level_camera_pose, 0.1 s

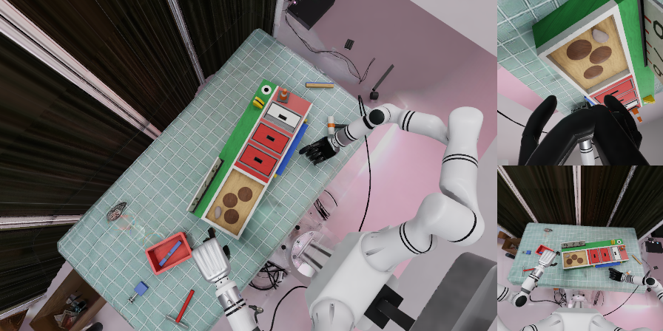R 175 1064 209, -100 -2 0, -2 100 0, 0, tips -17 96 110, -40 96 142, -31 77 82, -45 76 74, -65 69 67. L -98 907 -89, 32 80 51, -54 -29 79, 52, tips 23 89 127, 46 129 146, 39 79 96, 49 70 65, 58 73 48. Camera 1123, -1 99 15, 100 1 0
R544766302400498500498600500000t500500500i500500500m500500500r500500500l500500500 L476727228532580551446471579052t500500500i500500500m500500500r500500500l500500500

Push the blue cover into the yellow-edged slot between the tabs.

R543766303400498500498600500000 L476727228532580551446471579049
